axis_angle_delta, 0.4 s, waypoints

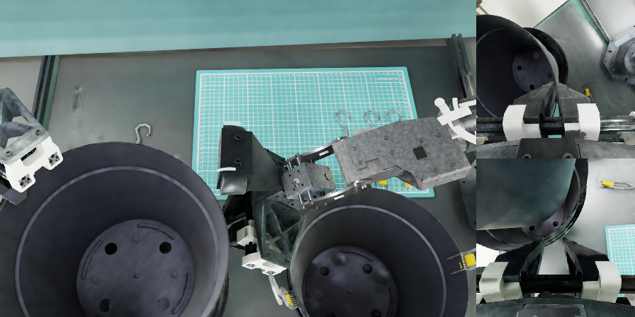R -97 42 201, -10 67 -73, 99 -3 -16, 27. L -100 250 360, -34 1 -94, 51 84 -17, 1. Camera -275 16 767, 45 1 -89, -1 -100 -2

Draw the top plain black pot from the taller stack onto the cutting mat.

right gripper: 2.8
left position: 0.0 0.0 3.2; rotation: -0.51 0.37 0.78 0.9; gripper: 0.0
